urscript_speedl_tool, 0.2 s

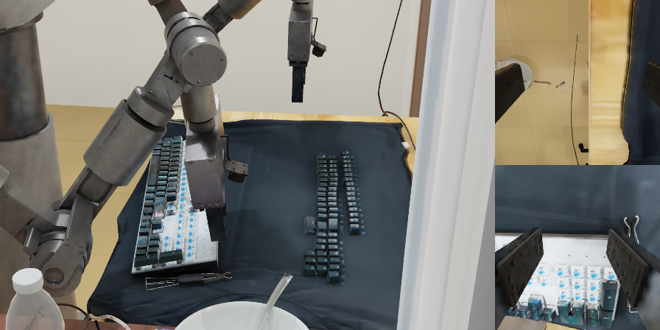R -45 645 1054, 11 98 14, 1 14 -99, 50. L 111 659 1630, -1 100 0, -11 0 -99, 94. Camera 713, 0 46 89, 100 0 0

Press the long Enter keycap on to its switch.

speedl(in_tool([0.186, -0.113, 0.052, -0.10, -0.13, 0.10]), a=5) # right
rq_move(119) # right
speedl(in_tool([0.000, 0.000, 0.000, 0.00, 0.00, 0.00]), a=5) # left
rq_move(0) # left
